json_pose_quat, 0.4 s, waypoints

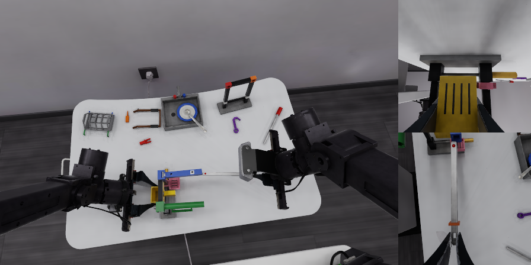R 251 -157 137, 8 49 -87, 99 -13 1, 7. L 242 92 65, -8 -76 -64, 99 -11 0, 40. Camera 135 -7 743, 37 -5 -93, -13 -99 0
{"right": {"position": [0.251, -0.157, 0.137], "rotation": [0.167, -0.726, -0.637, -0.198], "gripper": 0.007}, "left": {"position": [0.242, 0.092, 0.065], "rotation": [0.281, 0.673, 0.607, -0.315], "gripper": 0.040}}

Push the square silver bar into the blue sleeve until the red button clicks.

{"right": {"position": [0.250, -0.164, 0.139], "rotation": [0.173, -0.722, -0.637, -0.205], "gripper": 0.000}, "left": {"rotation": [0.281, 0.675, 0.605, -0.315], "gripper": 0.000}}
